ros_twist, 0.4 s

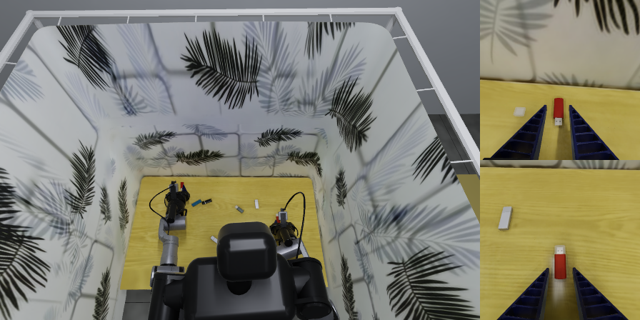R 351 -238 34, 73 0 -68, 0 -100 0, 34. L 582 290 53, 92 0 -39, 0 -100 0, 33. Camera -82 0 1422, 51 -4 -86, -7 -100 0

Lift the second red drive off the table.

right_twist: {linear: {x: 0.014, y: 0.002, z: -0.029}, angular: {x: 0.00, y: 0.00, z: 0.00}}
right_gripper: {position: 0.035}
left_twist: {linear: {x: 0.000, y: 0.001, z: 0.000}, angular: {x: 0.00, y: 0.00, z: 0.00}}
left_gripper: {position: 0.035}
